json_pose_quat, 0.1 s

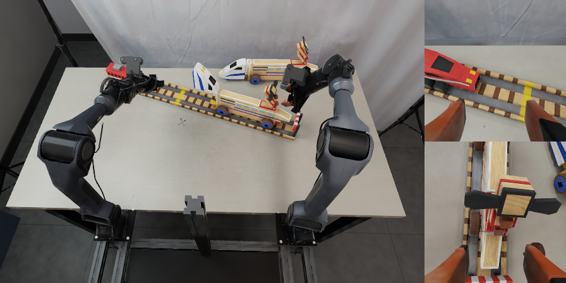R 399 -278 204, 31 37 -88, 93 -30 20, 51. L 478 223 197, 79 -9 -60, -7 -100 6, 53. Camera -192 -49 903, 50 3 -86, 3 -100 -2
{"right": {"position": [0.399, -0.278, 0.204], "rotation": [0.055, -0.768, -0.590, -0.243], "gripper": 0.051}, "left": {"position": [0.478, 0.223, 0.197], "rotation": [0.043, 0.895, -0.019, 0.444], "gripper": 0.053}}

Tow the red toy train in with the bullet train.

{"right": {"position": [0.400, -0.290, 0.169], "rotation": [0.086, -0.775, -0.584, -0.226]}, "left": {"position": [0.507, 0.245, 0.200], "rotation": [0.028, 0.876, -0.016, 0.482], "gripper": 0.055}}
